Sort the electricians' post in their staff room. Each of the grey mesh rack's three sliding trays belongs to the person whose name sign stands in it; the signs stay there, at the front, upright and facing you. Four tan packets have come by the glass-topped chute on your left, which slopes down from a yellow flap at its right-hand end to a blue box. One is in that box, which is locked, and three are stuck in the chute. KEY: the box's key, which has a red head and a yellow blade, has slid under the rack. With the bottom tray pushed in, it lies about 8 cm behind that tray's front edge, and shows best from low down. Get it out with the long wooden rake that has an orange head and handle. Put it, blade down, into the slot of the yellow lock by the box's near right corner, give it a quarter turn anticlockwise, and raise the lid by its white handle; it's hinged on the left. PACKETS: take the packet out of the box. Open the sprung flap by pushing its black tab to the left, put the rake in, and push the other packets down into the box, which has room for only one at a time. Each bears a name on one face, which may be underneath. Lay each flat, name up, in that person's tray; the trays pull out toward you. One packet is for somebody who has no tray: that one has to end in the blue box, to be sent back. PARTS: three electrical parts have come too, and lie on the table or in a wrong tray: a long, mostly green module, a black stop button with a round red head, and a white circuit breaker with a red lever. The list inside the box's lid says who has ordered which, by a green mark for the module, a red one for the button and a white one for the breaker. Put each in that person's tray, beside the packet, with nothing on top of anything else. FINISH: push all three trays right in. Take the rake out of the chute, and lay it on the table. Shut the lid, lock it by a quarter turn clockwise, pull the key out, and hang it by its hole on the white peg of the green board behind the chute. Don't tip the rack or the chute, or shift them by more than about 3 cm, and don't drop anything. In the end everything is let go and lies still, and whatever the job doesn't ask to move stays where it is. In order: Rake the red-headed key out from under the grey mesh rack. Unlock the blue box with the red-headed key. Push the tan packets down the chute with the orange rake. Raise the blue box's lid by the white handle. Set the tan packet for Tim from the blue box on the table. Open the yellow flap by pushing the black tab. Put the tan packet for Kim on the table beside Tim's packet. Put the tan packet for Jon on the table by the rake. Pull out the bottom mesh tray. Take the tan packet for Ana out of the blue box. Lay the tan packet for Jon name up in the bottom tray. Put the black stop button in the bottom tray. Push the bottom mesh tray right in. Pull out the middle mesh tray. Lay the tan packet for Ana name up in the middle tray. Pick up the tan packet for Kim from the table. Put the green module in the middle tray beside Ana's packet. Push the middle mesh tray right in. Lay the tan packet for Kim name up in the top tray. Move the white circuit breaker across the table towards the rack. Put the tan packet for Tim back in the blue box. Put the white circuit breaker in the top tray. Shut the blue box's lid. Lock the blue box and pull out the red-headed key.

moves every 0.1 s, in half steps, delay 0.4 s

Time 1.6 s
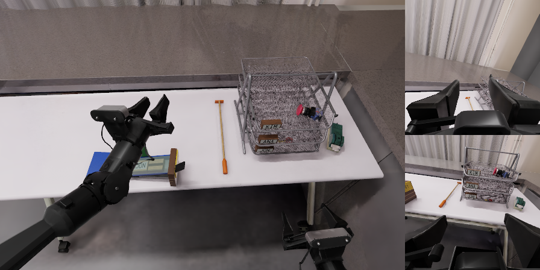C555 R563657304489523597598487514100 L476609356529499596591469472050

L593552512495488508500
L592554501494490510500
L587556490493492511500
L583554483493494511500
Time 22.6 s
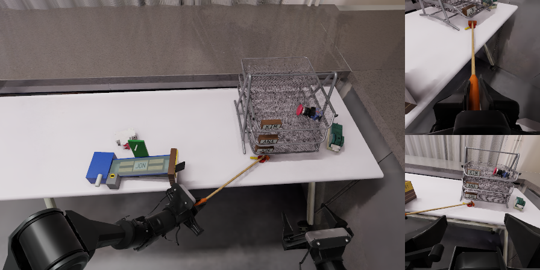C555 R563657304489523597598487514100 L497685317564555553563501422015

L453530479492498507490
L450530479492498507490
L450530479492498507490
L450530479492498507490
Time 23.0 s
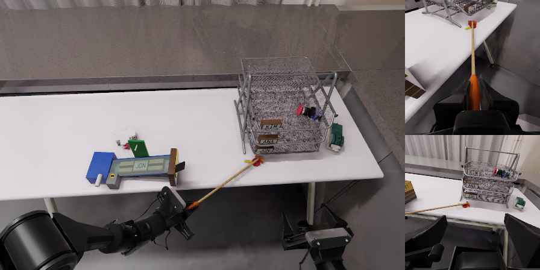C555 R563657304489523597598487514100 L491685314565556552562501422015

L452532478491498508490
L452532478491498508490
L451532476491498508490
L453534479491498508490
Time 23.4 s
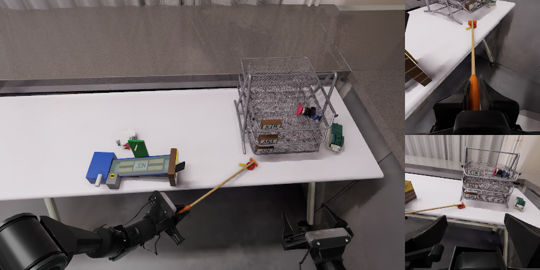C555 R563657304489523597598487514100 L485685311565556552562502421015

L455534480491498508490
L466534486491498508490
L477534488491498508490
L483532491491498508490
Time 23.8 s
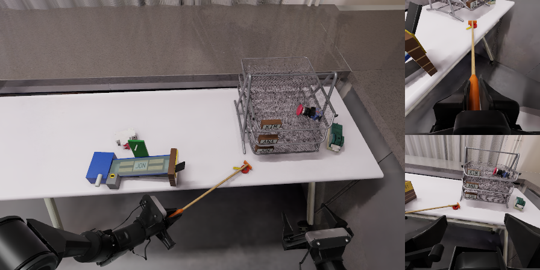C555 R563657304489523597598487514100 L479685308565556552561501421015

L486532492491498508490
L486532492491498508490
L486532492491498508490
L489532493491498508490
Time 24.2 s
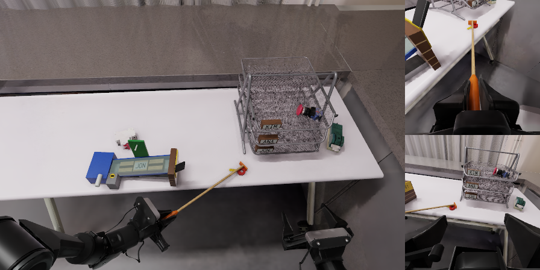C555 R563657304489523597598487514100 L476685308565556552562501421015

L489530493491498508490
L489526493492498510490
L489522493493498509490
L490518494493498509490
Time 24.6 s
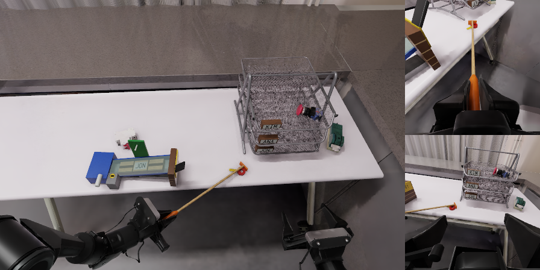C555 R563657304489523597598487514100 L476686308566555551561501421015

L492512495496498505490
L496506498
hold
hold
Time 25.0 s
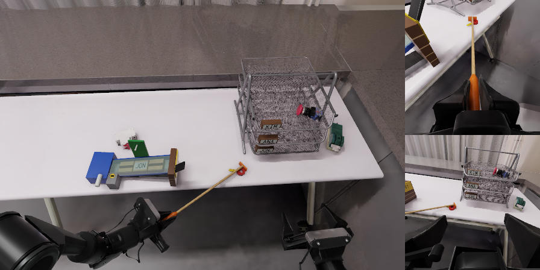C555 R563657304489523597598487514100 L475688307564558550562501421016

hold
L503456501509496492490
L507414503519492484490
L505426497512482486490
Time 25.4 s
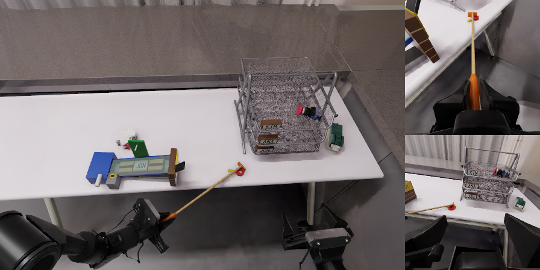C555 R563657304489523597598487514100 L475689307563560550562501422015

L510450497504472488490
L531480517500466493490
L551490542503464493490
L578484568508460490490
L597476580513458487490
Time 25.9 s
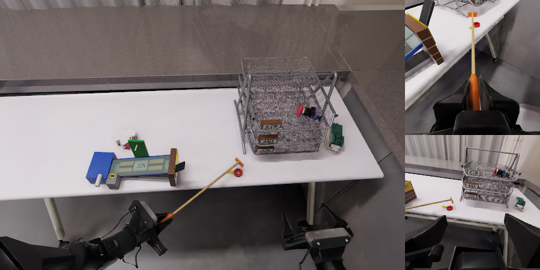C555 R563657304489523597598487514100 L474684304559559556568501427015

L606472588515454486490
L610470590518452487490
L608468596516454488490
L606466600517456490490
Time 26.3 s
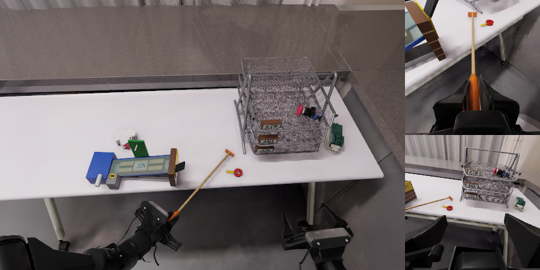C555 R563657304489523597598487514100 L481687310544561566583500444015

L598462602518462491490
L590460600518466494490
L571458588517472497490
L556456578515476498490
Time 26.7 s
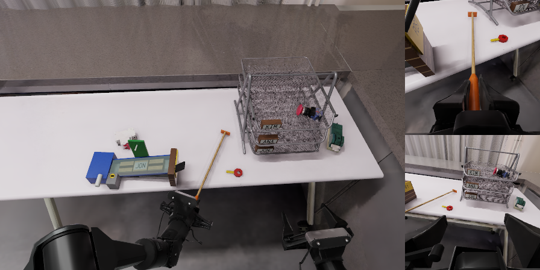C555 R563657304489523597598487514100 L497689323526559577595499469015

L532472558510484501490
L518488543505490501490
L509494530504496500490
L505496520503498498490
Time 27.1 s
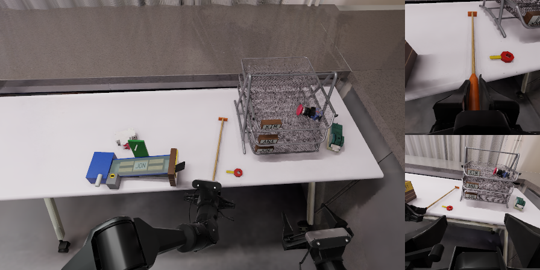C555 R563657304489523597598487514100 L510692335511558581599499487015

L505494516
L504490514
L503490512
L503490512
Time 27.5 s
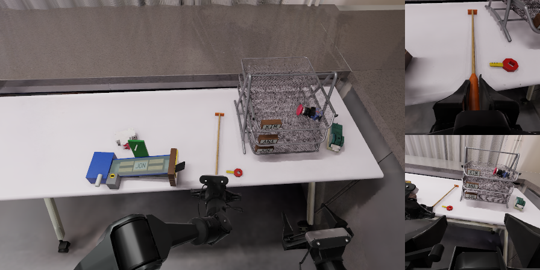C555 R563657304489523597598487514100 L511693339505557582600500493015

L504490511502504499527
L504490511502506499527
L504488511503506498520
L504480511506504499500
